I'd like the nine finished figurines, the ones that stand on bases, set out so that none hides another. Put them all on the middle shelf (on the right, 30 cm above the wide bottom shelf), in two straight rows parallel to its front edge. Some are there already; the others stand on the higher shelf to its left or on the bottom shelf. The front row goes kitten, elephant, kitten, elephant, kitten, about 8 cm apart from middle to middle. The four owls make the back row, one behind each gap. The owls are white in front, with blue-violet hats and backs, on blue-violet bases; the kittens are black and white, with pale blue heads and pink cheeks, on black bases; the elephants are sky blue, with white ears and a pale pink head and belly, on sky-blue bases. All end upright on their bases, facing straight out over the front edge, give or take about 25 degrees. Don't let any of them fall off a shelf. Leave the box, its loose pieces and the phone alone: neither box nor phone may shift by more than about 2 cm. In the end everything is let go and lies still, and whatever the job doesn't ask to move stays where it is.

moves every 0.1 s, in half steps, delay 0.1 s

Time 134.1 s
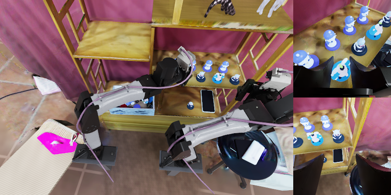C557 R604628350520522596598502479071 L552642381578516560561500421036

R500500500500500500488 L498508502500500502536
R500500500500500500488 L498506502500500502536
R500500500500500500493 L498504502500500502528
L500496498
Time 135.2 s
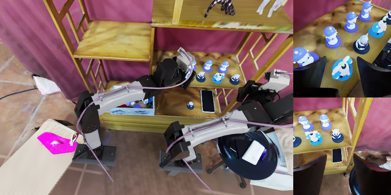C557 R604630350521521595598500478060 L551644382577518561562500421072

R465578510499512506500 L458458464504500496500
R465584508497516508500 L462458468505498491500
R469580507497516510500 L469464469505498493500
R475582507497518510500 L468470463507498491500
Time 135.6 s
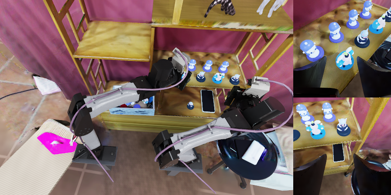C557 R597642352524521595597499476060 L546642379576518562563501422072

R477584506497518508500 L467470455509500489500
R475592507497520508500 L461468452509498487500
R486564503497518508500 L470466463509498489500
R488564503497518508500 L466468459511496487500
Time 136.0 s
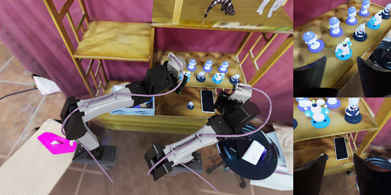C557 R591654354528522593596499471060 L541642374576514563564501423072

R486568505499518506500 L459476452512496485500
R479592508497520508500 L450484441514494484500
R490564501497518506500 L461478456513494487500
R494562501497520506500 L453482455513492489500
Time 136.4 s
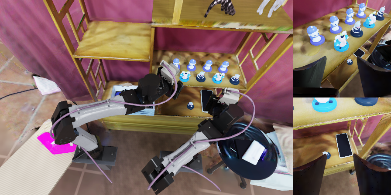C557 R586664356531523592595500468060 L536641368576506565565500424072

R490566503498522504500 L442490450513490489500
R481588506497520506500 L429496439515488488500
R484590504497524506500 L418492450511486491500
R488586503496526504500 L410500463504484498500
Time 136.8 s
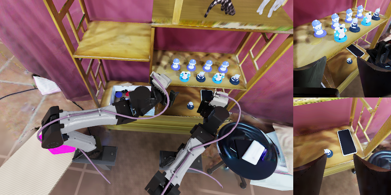C557 R581675358534523591594499465060 L529642359573497568568500427072

R492578503496526504500 L415500477500484500500
R496574502496528504500 L416508489496484504500
R498572502496530504500 L415516499491484509500
R496574502496528504500 L414522505487484509500
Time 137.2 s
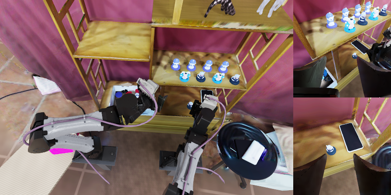C557 R576686361538524589592500461060 L515644356568500574574503432072

R497576506493528507500 L415518513485486506500
R495576509489528507500 L416518523482486504500
R493574511489528507500 L420520526482486504500
R504554500492526505500 L455508513488496499500
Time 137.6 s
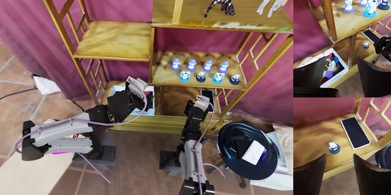C557 R572695365542526587590500456060 L502649358560512579579505439072

R502550504491526507500 L486494497493504493500
R499544512491524507500 L503488490497508492500
R494536519493520507500 L503488490499506494500
R496518523495520507500 L501488492499504494500
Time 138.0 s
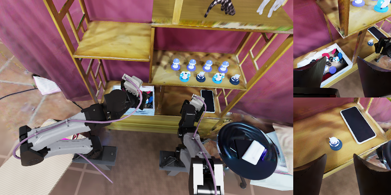C557 R570706368548536580586498449060 L496651361556517581582503443072

R497492532503518506500 L499488492499504494500
R498482536507516505500 L499488492500504496500
R499484530506514503500 L502490496
R499486526506512503500 L502492498
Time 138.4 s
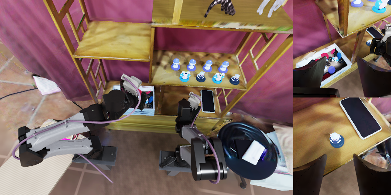C557 R568710371552542575583497444060 L496651360557516580581502442072

R499486526506512503500 L502492500
R497486526506510503500 L500492500
R497486526504510504500 L500492500
R497486524504508502500 L500492500
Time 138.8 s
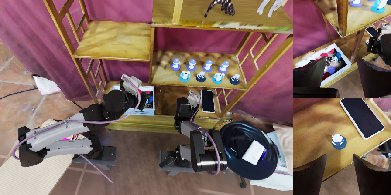C557 R568711373553543573581498442060 L496651360558517580581502441072

R498486518506508501500 L500492500
R501488512506506499500 L500494500
R503486510506506499500
R501486510504506500500
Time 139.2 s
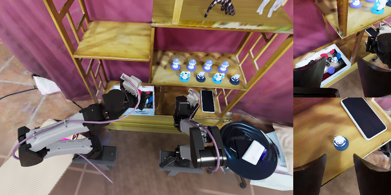C557 R567711375554544572581498441060 L496650360558516580581501441072

R501486510504506500500
R501486510506506499500
R503490506
R502494502
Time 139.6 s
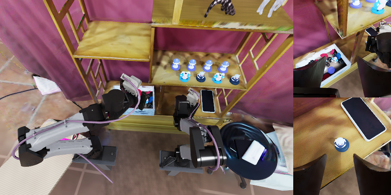C557 R567710375554543572580499440060 L496650360558516580581501441072

R500494504
R500496504
hold
hold
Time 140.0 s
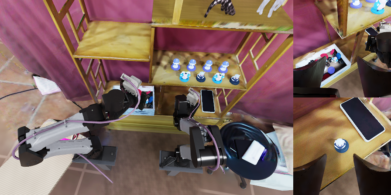C557 R568710376556542571579500439060 L496650360558516580581501441072

hold
R512514517
R521524530
R525534530494496501500
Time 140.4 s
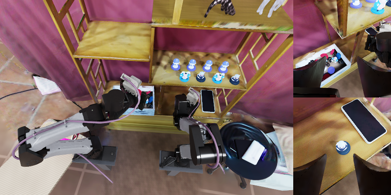C557 R568710378556540572579502438060 L496650360558516580581501441072

R525532524492494499500
R518522522494494499500
R514520521494494499500
R514518517496494500500
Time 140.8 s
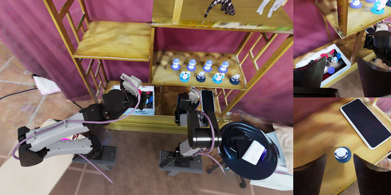C557 R572714382556541572578501438060 L496650360558516580581501441072

R513514513496494500500
R511514511496494500500
R511514511496496500500
R511514511
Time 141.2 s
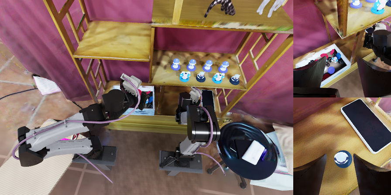C557 R573716385556542572579501438060 L496650360558516580581501441072

R511512507
R507508505
R504506502
R504504500
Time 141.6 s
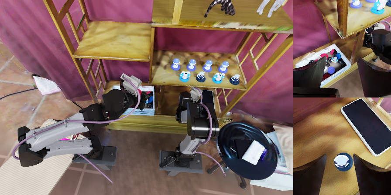C557 R574717386556542572579501438060 L496650360558516580581501441072

R504504500
R504504500
R504504500
hold
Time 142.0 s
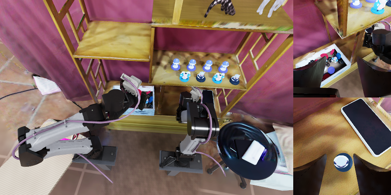C557 R575717386555542572579500439060 L496650360558516580581501441072

hold
hold
hold
R500500498500500500460
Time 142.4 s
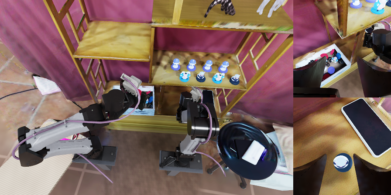C557 R575718386554543572580500440060 L496650360558516580581501441072

R500500498500500500460
R500500498500500500471
R500500498500500500482
R500500498500500500482
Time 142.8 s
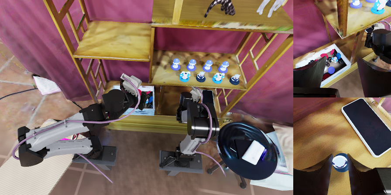C557 R575718386554543572580500440032 L496650360558516580581501441072

R500500498500500500482
R500492498
R500484498
R500476500
R500468502
R501468506
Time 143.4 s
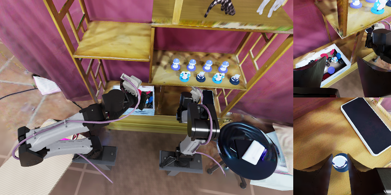C557 R575718386554544571580499440032 L496650360558516580581501441072

R501470510508500499490
R501478508506500499490
R501482506
R501482506
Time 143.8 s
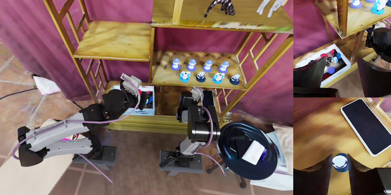C557 R575716386554544571580499440032 L496650360558516580581501441072

R501482506
R501484506
R500490504
R500496502
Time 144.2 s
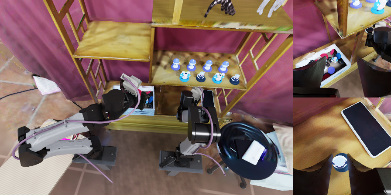C557 R575714386554543572580500440032 L496650360558516580581501441072

hold
hold
R493490487504498498490
R485484473506496495490
R473480449509492493490
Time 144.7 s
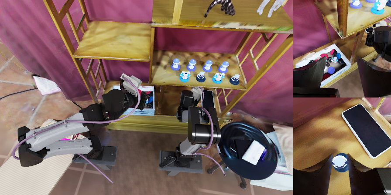C557 R575712387554541573580501440032 L496650360558516580581501441072

R462492426507488489490
R455492418505486487490
R457486420505486487490
R474496440501492492490
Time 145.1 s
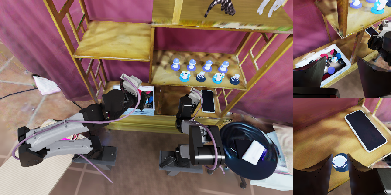C557 R569705378550532581584503446032 L496650360558516580581501441072

R476494444499494492490
R470492443495492492490
R464474441499490494490
R467458449504492496490
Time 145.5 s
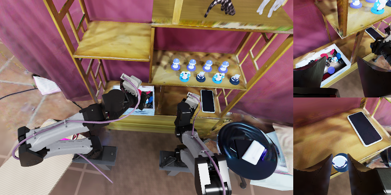C557 R563699370545528585588501452032 L496650360558516580581501441072

R463442456500492496490
R460414466504492500490
R455380477508492503490
R453374477507492505490
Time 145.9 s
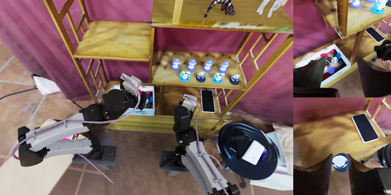C557 R556689361538529588592497461032 L496650360558516580581501441072

R452374481503492508490
R450374487501492508490
R447378497497494508490
R444382504495494507490
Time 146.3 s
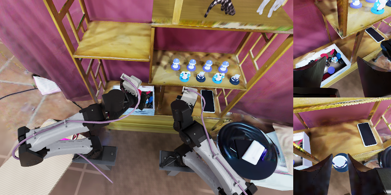C557 R547666356528531591596498471032 L496650360558516580581501441072

R441384514495492509490
R438386523495492509490
R439406536495490507490
R439424547495488507490
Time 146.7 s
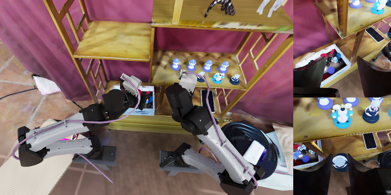C557 R539645358522535591597499477032 L496650360558516580581501441072

R442454558490486503490
R447472568490484499490
R456494579490484497490
R460506579490484497490
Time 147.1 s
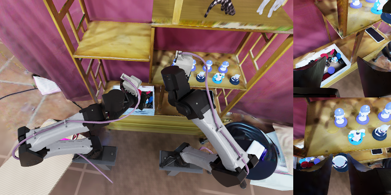C557 R532634367516537591598503482032 L496650360558516580581501441072

R463516572489484495490
R471512547494486497490
R476516541496488496490
R482518538496490498490
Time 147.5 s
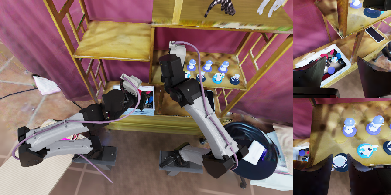C557 R528635376511540591599501487032 L496650360558516580581501441072

R484524540496492498490
R484530536494494497490
R483530530494494497490
R486536524492496497490
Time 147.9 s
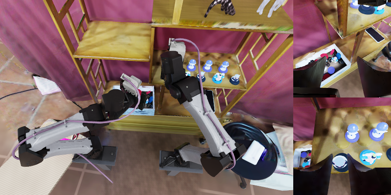C557 R527635380508539592599502490032 L496650360558516580581501441072

R488540521492496497490
R488546521492498497490
R490552521491498495490
R490558517489498493490
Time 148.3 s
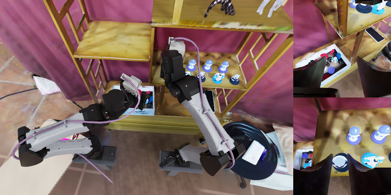C557 R526635382507538592600503491032 L496650360558516580581501441072

R492552515489498493490
R493544513489498495490
R493540511491498495490
R493540511491500495490
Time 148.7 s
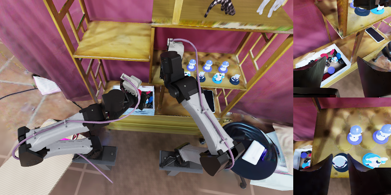C557 R526637383507539592600502492032 L496650360558516580581501441072

R493540511491500495490
R493538511492500497490
R493532509492500497490
R495522507494500499490
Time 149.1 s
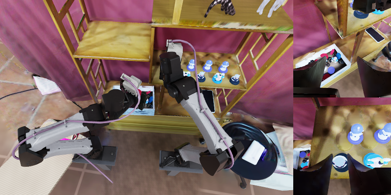C557 R526639383507540591600501492032 L496650360558516580581501441072

R496510502
R498504500
hold
hold
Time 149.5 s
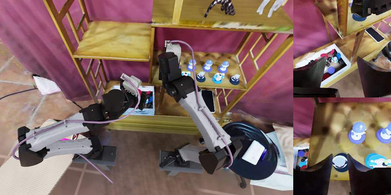C557 R526641384508542590600500492032 L496650360558516580581501441072

R498500500500500500528
R498500500500500500528
R498500500500500500521
hold
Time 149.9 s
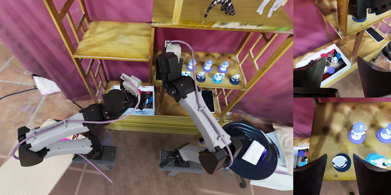C557 R526641384508542590600500492058 L496650360558516580581501441072

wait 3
R501490486
R499480474
R500466458
R501444448506500503500
R510424439515500507500
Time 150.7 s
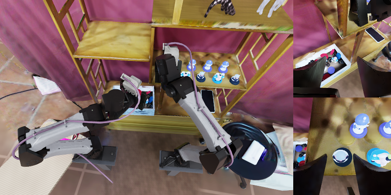C557 R525644381508547588600497493059 L496650360558516580581501441072

R519420434521500508500
R522428443519502506500
R525442451521502504500
R524456461520502502500
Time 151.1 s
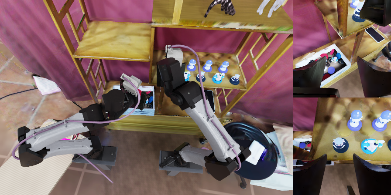C557 R526637371505543590600498495059 L496650360558516580581501441072

R526466463518502502500
R525478467514502499500
R519486474510502497500
R516490480510502495500
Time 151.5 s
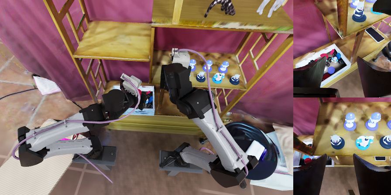C557 R528632366504536593600502495059 L496650360558516580581501441072

R518494482515504494500
R520496482522506496500
R524498479523508494500
R524498481517508492500
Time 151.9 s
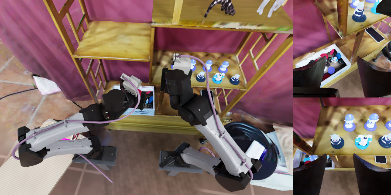C557 R528632365504529596600503495059 L496650360558516580581501441072

R523498488509506491500
R517496492505504493500
R512496495503502494500
R510496495
